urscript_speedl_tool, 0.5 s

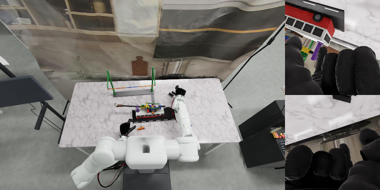R 279 1245 809, -53 63 56, -71 4 -71, 37, tips -4 -138 201, -11 -172 191, -12 -132 120, 20 -127 119, 24 -145 107. L -111 1273 485, 78 40 48, -52 -1 85, 41, tips -21 133 211, -12 176 197, -15 134 118, 3 130 110, 11 131 104. Camera 1382, -2 85 52, 100 2 0

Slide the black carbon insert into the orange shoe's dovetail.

speedl(in_tool([0.076, -0.014, 0.098, -0.11, 0.16, 0.13]), a=5) # right
rq_move(136) # right
set_thumb([-0.007, 0.007, 0.003]) # right
set_index([-0.004, -0.007, 0.003]) # right
set_middle([0.000, 0.000, 0.000]) # right
set_ring([0.000, 0.000, 0.000]) # right
set_little([0.000, 0.000, 0.000]) # right
speedl(in_tool([0.031, -0.033, 0.051, 0.30, 0.19, 0.17]), a=5) # left
rq_move(135) # left
set_thumb([-0.002, -0.002, 0.001]) # left
set_index([-0.001, 0.002, 0.001]) # left
set_middle([0.000, 0.000, 0.000]) # left
set_ring([0.000, 0.000, 0.000]) # left
set_little([0.000, 0.000, 0.000]) # left
